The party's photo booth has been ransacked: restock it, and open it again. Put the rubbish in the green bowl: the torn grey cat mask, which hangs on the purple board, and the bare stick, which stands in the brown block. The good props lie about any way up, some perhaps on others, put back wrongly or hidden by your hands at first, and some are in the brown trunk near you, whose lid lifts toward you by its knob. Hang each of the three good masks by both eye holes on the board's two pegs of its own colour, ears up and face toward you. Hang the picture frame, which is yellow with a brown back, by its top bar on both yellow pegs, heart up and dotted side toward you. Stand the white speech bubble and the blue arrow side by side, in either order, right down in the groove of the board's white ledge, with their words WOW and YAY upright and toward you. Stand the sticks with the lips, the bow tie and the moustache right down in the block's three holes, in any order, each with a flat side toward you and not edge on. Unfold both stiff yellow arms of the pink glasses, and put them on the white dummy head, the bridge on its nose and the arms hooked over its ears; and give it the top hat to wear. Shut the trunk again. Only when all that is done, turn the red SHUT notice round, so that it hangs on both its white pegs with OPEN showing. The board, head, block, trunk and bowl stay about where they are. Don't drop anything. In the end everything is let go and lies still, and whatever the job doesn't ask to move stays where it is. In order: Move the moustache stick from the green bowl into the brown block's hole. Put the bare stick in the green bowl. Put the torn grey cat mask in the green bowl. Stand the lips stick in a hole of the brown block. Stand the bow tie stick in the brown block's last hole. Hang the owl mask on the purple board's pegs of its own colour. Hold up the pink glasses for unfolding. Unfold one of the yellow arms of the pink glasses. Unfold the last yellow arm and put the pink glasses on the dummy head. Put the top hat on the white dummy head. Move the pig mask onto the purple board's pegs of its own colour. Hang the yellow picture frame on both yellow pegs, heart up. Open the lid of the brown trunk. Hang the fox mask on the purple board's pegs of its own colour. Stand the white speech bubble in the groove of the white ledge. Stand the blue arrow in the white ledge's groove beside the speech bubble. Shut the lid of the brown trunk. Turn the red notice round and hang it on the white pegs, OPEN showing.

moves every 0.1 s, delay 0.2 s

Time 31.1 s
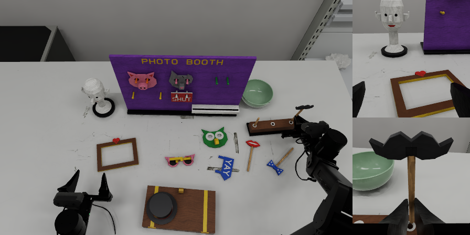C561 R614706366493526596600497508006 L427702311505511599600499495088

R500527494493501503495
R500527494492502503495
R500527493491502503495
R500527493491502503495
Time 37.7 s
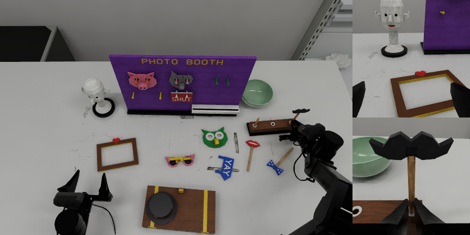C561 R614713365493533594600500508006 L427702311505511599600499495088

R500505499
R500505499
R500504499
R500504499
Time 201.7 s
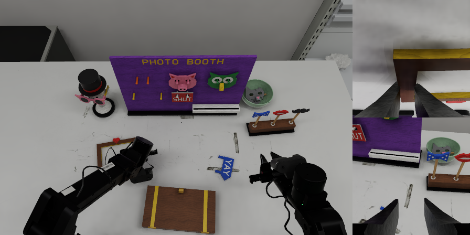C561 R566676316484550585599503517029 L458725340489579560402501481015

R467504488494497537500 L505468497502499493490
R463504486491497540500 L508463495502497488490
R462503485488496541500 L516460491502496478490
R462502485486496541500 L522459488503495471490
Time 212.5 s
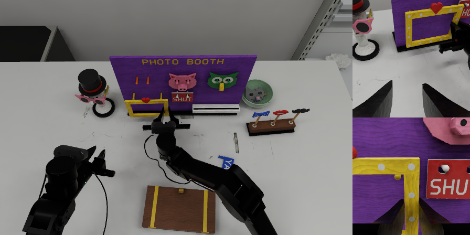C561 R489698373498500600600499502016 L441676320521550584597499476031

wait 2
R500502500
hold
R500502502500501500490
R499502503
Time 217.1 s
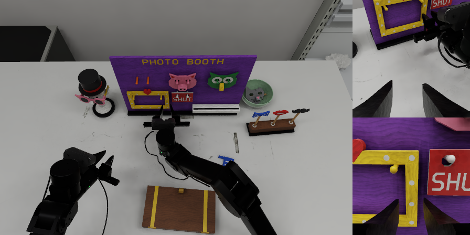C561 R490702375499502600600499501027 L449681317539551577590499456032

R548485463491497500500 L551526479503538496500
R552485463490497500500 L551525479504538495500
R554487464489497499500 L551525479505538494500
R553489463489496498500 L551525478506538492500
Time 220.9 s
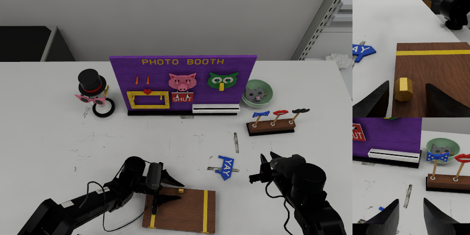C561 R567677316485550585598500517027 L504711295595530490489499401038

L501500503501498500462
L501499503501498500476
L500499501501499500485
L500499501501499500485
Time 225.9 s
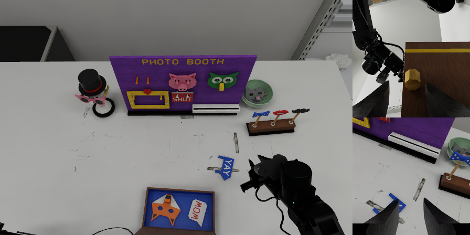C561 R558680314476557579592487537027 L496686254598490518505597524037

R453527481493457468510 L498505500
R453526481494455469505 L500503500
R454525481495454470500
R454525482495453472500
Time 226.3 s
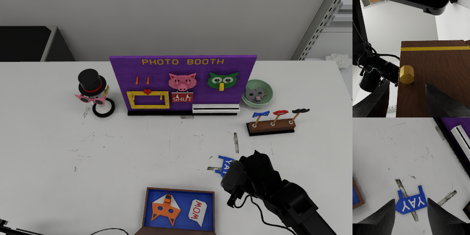C561 R537690307467578553543462582036 L493688253598492519503597525037

R454524481495452474500
R454525480495451475500
R454525479494450476500
R455525479493450477500
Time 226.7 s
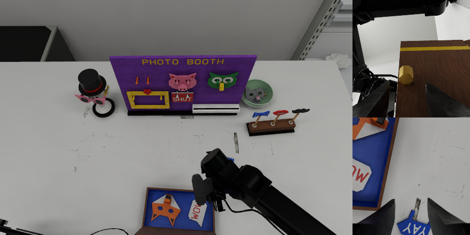C561 R521698303471590532485462591037 L493688253598493519503597525037

R456525478493449478500
R462523478492453480500
R467521480492457481500
R480516484493469485500
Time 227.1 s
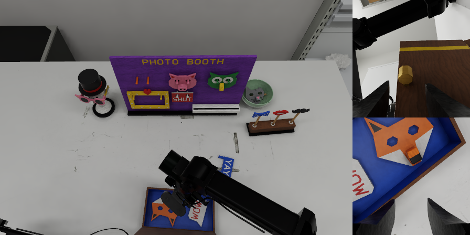C561 R500706297485598511421481559037 L493688253598493519502597525037

R490513486494478489500
R500507490496489493500
R503505492497495496500
R504504494497499496500
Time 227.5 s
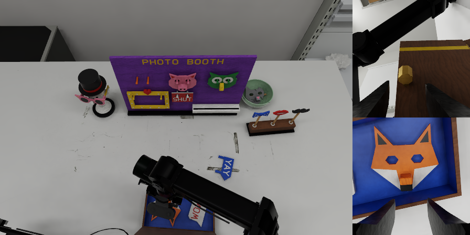C561 R490711294496600503404495527037 L493688253598493519502597525037

R504504495497499497500
R505504494497499497500
R505504494497500497500
R504504495497500497500
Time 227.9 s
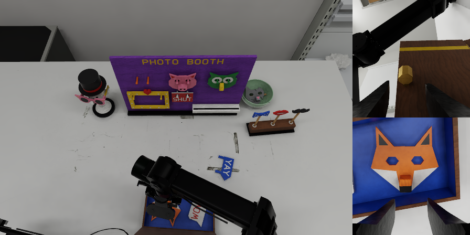C561 R490711294497600503403496525037 L493688253598493519502597525037

R502503496
R501502498
hold
hold
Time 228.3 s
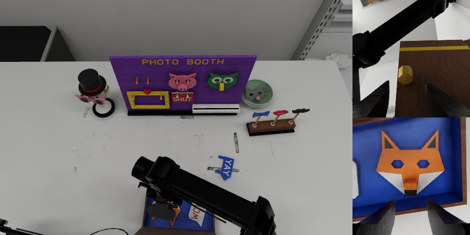C561 R491712292500600500403500524037 L493688253598493519502597525037

hold
R500502500
R500505500501500500500
R500511499502500499500
R500515500503500499500
R500510501503500500500
R500508503
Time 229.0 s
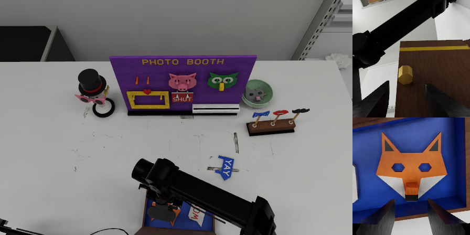C561 R491715291501600500403501524037 L493688253598493519502597525037

R500507503503501500500
R500509502
R500507502
R500507502
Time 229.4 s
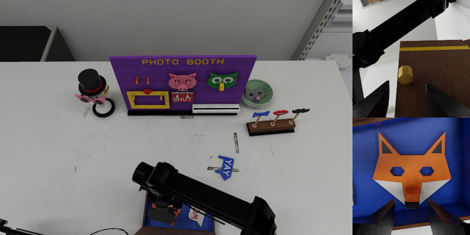C561 R492719291501600502403501525037 L493688253598493519502597525037

R500507503
R501507503
R501506503
R501505503
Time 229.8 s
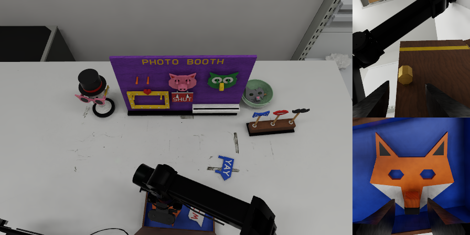C561 R491721291501600502403501525037 L493688253598493519502597525037

R500503503501500500463
R501502503501500500463
R501501502501500500477
R501501502501500500483
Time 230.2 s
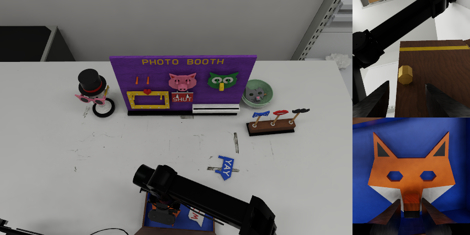C561 R491722291501600502403500525020 L493688253598493519502597525037

R501501502501500499483
R501501502501500499483
R501501502
R501501502
R501501502
R501501502
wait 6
R501497502
R501493502
R501483502
R500474500
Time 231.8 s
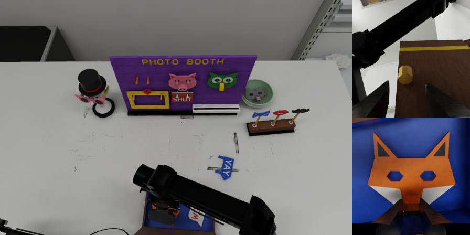C561 R492722292501600503403501525018 L493688253598493519502597525037

R497468501501503504490
R496467505503506506490
R493468515509513510490
R491468525515519514490
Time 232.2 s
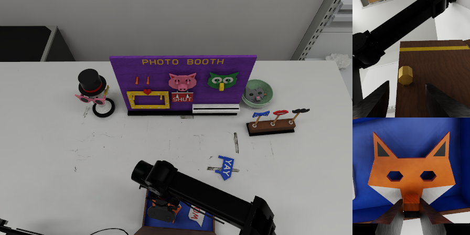C561 R492716293503600505403501526018 L493688253598493519502597525037

R488472528516525519490
R485476528516528523490
R484478530516529525490
R482477531516529527490
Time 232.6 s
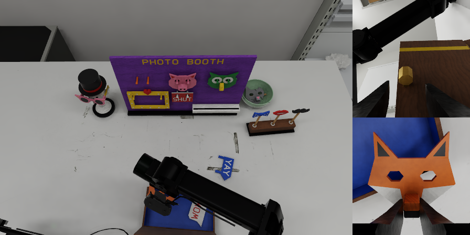C561 R491707304493596525413481546018 L493688253598493519502597525037

R482476531515528530490
R483476531514528531490
R483475531513527533490
R483474530513526534490
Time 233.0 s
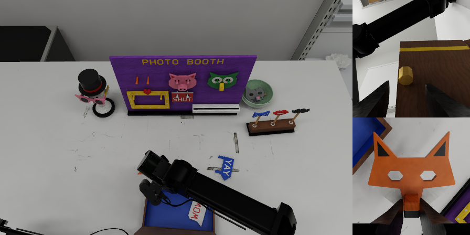C561 R487702316481585550443449565018 L493688253598493519502597525037

R483473530513526536490
R482471531513525538490
R482470533513525542490
R482469536513526545490
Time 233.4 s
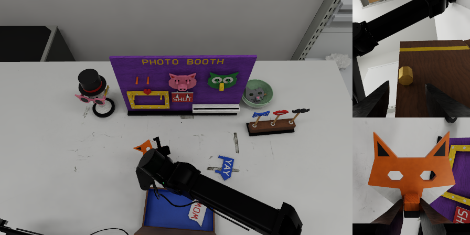C561 R483697328476566571487425565018 L493688253598493519502597525037

R481469538513527550490
R481468540514526553490
R482466540515525556490
R482463540516523558490
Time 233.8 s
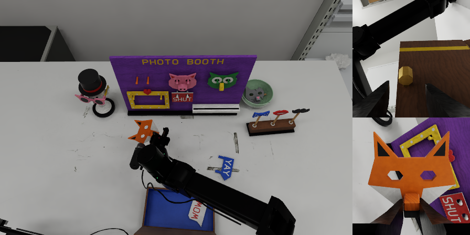C561 R479691342478540589545424546018 L493688253598493519502597525037

R483460539516520558490
R485462539515518556490
R489469535513513545490
R492475530510508534490
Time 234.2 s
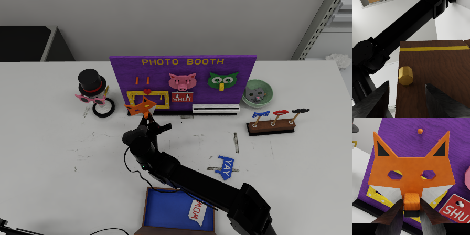C561 R473683358491512599592463513018 L493688253598493519502597525037

R493481520507503521490
R494484513504500512490
R494487504503498507490
R495490500502497504490
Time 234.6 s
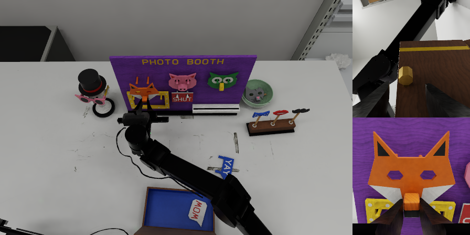C561 R472679370503501600600495497018 L493688253598493519502597525037

R494490498502497504490
R494490498502497503490
R494490498502496503490
R494490498502496503490
R495491498502497503490
R497493498501498502490
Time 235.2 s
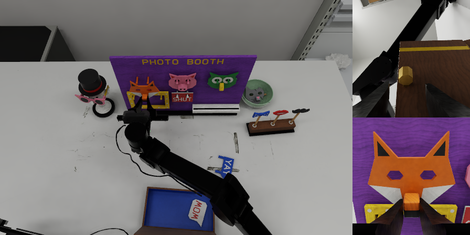C561 R471678371503501600600497497018 L493688253598493519502597525037

R498494498
R498495498
R499498499
hold
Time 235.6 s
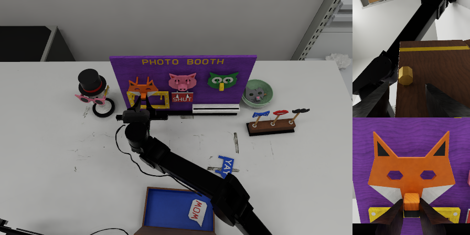C561 R471677371501500600600499499018 L493688253598493519502597525037

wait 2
R500501501
R500500502
R499500505
R499501507499500500490
R500504511
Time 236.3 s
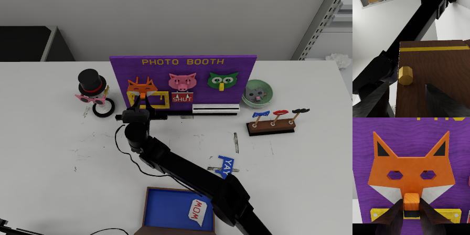C561 R470675371500499600600500500018 L493688253598493519502597525037

R501507514
R501507515
R501506513
R501505512
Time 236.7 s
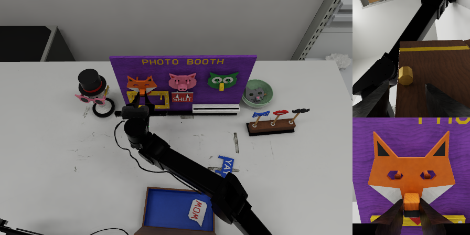C561 R470674373500500600600500500018 L493688253598493519502597525037

R501505511
R501505512
R502505513
R504504513
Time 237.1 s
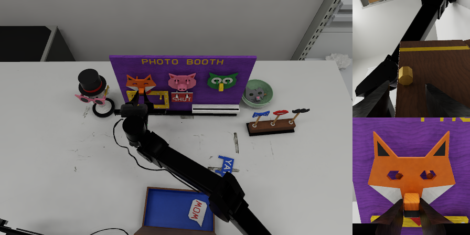C561 R469675376500500600600500500018 L493688253598493519502597525037

R501504507
R500505505
R501505504
R501505504
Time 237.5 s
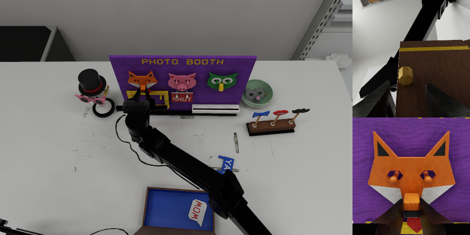C561 R470675379500500600600500500018 L493688253598493519502597525037

R501504503
R501504503
R501505503
R501505503
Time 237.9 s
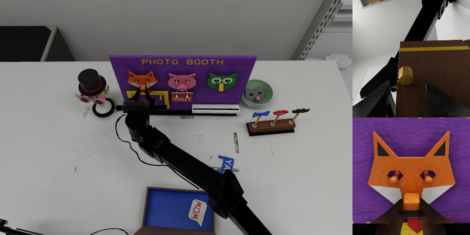C561 R470675379500500600600500500018 L493688253598493519502597525037

R501504503
R501502501
hold
hold
hold
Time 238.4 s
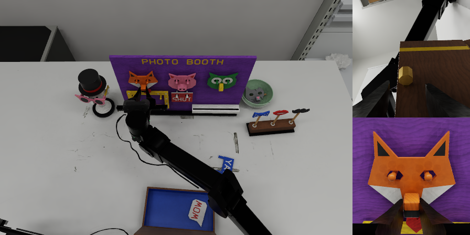C561 R470676380500501600600500500018 L493688253598493519502597525037

hold
R500500500499500500514
R500500500499500500513
R500500500500500500511
hold
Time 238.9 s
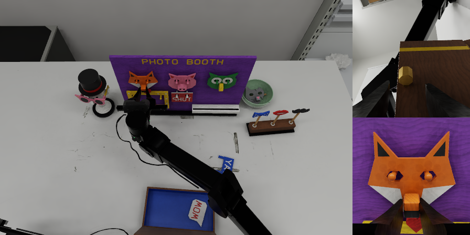C561 R470676380500501600600499500023 L493688253598493519502597525037

hold
hold
hold
hold
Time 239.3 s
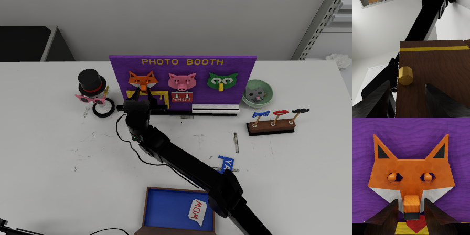C561 R470676380500500600600500500029 L493688253598493519502597525037

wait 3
R500501496
R500501491
R501500478499498501500
R501498467499498502500
R507502456495495505500
R513508450490492506500
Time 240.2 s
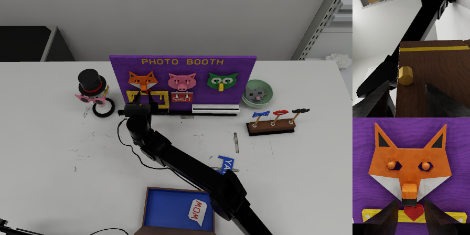C561 R471679375499503600600497501029 L493688253598493519502597525037

R521515446484489507507
R524520443480487507507
R526526441476489507511
R526528440473490507507
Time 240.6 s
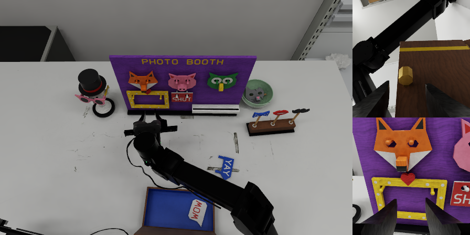C561 R478682356488518598599503512034 L493688253598493519502597525037

R527528439470494506511
R528529439469497505507
R529530437468501503511
R531530437467504501508
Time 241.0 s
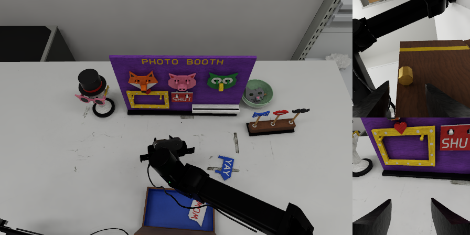C561 R488691334475548584597516519047 L493688253598493519502597525037

R532529437467508499515
R534528437467511497511
R534527436468514495506
R535525436469517493500
